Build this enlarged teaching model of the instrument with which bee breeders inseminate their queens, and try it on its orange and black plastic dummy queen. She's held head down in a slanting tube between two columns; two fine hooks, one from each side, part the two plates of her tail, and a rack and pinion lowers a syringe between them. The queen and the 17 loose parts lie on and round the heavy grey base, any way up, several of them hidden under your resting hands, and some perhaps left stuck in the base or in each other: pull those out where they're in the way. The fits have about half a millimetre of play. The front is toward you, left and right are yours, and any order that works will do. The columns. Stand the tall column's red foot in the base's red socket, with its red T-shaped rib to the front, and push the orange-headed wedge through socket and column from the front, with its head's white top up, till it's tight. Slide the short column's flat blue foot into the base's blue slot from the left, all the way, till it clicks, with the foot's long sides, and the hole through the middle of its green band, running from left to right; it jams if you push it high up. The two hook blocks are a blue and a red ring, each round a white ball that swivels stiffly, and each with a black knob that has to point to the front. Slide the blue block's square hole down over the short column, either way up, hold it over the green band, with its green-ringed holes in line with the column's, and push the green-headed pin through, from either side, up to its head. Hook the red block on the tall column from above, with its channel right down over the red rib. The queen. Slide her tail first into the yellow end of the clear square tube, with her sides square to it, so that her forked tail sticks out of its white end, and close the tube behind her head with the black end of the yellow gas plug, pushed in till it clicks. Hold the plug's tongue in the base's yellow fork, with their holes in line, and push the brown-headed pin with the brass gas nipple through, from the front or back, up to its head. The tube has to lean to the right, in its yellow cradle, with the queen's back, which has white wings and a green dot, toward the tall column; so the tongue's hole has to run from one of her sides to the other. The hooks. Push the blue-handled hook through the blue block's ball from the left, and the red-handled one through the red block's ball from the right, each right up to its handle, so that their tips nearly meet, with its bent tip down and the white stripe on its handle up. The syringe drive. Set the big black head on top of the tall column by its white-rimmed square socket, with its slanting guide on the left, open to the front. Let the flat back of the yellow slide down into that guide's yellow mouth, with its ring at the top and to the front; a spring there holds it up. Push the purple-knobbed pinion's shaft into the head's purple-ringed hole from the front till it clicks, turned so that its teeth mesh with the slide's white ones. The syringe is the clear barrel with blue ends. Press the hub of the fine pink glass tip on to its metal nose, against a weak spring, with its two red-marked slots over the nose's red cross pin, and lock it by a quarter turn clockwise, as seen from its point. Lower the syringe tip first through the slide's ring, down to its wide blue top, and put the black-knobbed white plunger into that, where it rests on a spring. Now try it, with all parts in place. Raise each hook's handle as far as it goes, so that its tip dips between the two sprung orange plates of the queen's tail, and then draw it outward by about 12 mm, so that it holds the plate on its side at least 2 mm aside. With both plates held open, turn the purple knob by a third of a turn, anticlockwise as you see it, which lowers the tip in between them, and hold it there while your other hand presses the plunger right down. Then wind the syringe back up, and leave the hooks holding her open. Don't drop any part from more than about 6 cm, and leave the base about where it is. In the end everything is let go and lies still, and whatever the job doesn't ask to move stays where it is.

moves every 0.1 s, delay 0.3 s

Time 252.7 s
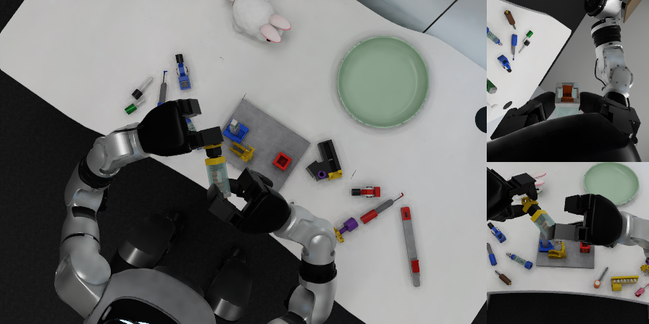C586 R493779257428538557440424474023e535800203 L490776277570571508571430500019e429803254

L501502496
L501502497
L501502497
L502502497
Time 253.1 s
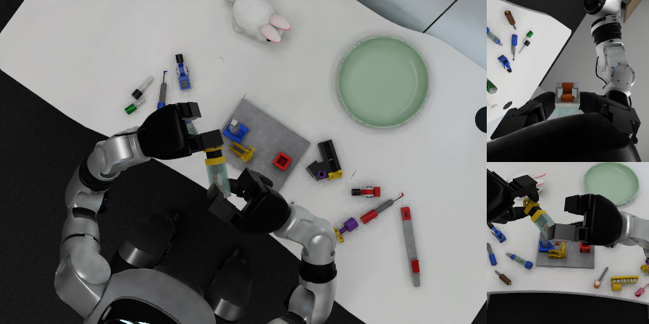C586 R493779257428538557440424474023e535800203 L490776276570571509571429501019e429803253

L502502498
L502502498
L501502498
L501501498
L501501498
L501501498
hold
L501501497
L501500496
L501500495
L501500494
L501501494
L501501493
